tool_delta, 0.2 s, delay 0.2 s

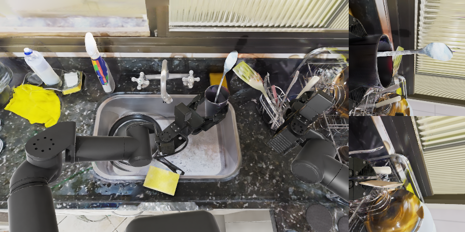R 474 642 387, 63 29 72, 74 6 -67, 5. L 166 678 395, 75 2 66, 66 -11 -74, 73. Camera 1015, 1 90 44, 100 -1 0

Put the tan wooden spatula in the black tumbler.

R579500472506500499495 L500500500500500500477
